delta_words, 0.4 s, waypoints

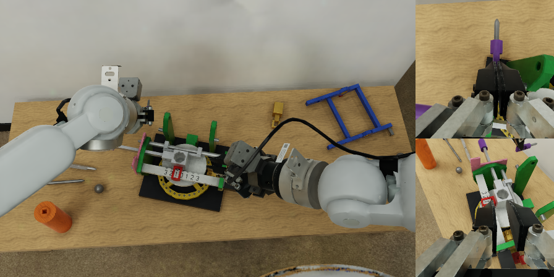R 10 746 280, -69 63 37, 45 -3 89, 17. L -145 839 434, 12 89 45, 99 -11 -6, 5. Camera 1214, 0 91 41, 100 0 0

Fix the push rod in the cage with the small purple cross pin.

R right 0 tipaway 0 open 1 L right 26 up 28 near 99 tipaway 1 cw 5 tipright 7 close 5
